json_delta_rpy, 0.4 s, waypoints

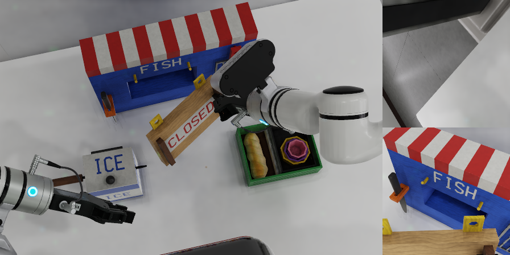R 429 -51 199, 50 30 -81, 55 -83 3, 10. L 254 154 203, -22 -73 -65, 54 47 -70, 21. Camera 99 70 1032, 32 -6 -95, -19 -98 0

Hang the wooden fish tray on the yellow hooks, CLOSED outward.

{"right": {"position": {"x": 7.8, "y": 18.8, "z": -40.0}, "rotation": {"roll": -2.1, "pitch": 5.8, "yaw": -27.9}, "grip": 0.00}, "left": {"position": {"x": 0.1, "y": -0.7, "z": -0.6}, "rotation": {"roll": -0.1, "pitch": -0.2, "yaw": 0.0}, "grip": 0.35}}
